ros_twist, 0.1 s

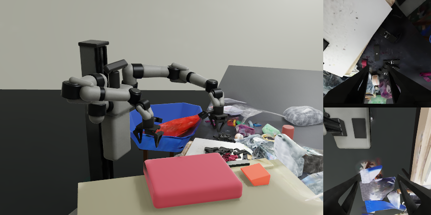R 344 -177 107, -1 1 -100, 100 1 -1, 89. L 566 173 94, 0 0 -100, -76 65 0, 43. Base. Camera 1111 -1478 841, -44 83 -34, 88 47 0

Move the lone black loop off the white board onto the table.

finished: true
